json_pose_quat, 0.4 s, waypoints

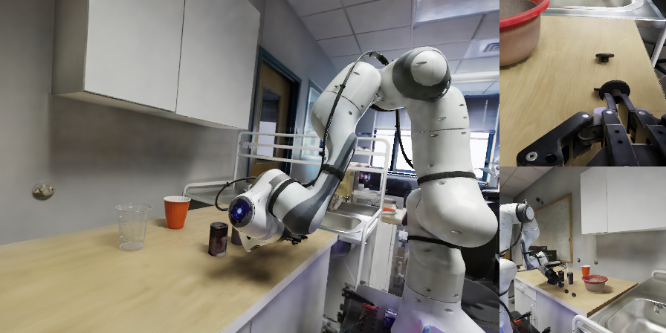R 386 -12 192, 1 -91 -41, -100 -1 1, 12. Camera 85 741 464, 54 -84 -6, -83 -54 9
{"arm": {"position": [0.386, -0.012, 0.192], "rotation": [0.385, 0.597, -0.589, 0.386], "gripper": 0.012}}

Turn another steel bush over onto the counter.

{"arm": {"position": [0.384, -0.015, 0.165], "rotation": [0.393, 0.588, -0.590, 0.390], "gripper": 0.000}}
